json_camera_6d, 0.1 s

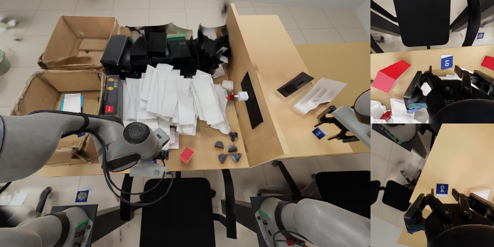R 554 32 602, -3 42 91, -53 -77 34, 61. L -145 170 729, -3 43 90, -100 -2 -2, 74. Camera 793, 3 -40 -92
{"right": {"position": [0.554, 0.032, 0.602], "rotation": [-0.845, 0.474, -0.248, -0.534, -0.775, 0.339], "gripper": 0.061}, "left": {"position": [-0.145, 0.170, 0.729], "rotation": [-0.006, 0.905, -0.426, -1.000, -0.016, -0.021], "gripper": 0.074}}

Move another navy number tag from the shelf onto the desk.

{"right": {"position": [0.555, 0.032, 0.602], "rotation": [-0.844, 0.475, -0.248, -0.535, -0.773, 0.339], "gripper": 0.061}, "left": {"position": [-0.163, 0.177, 0.742], "rotation": [0.039, 0.914, -0.403, -0.999, 0.024, -0.041], "gripper": 0.074}}
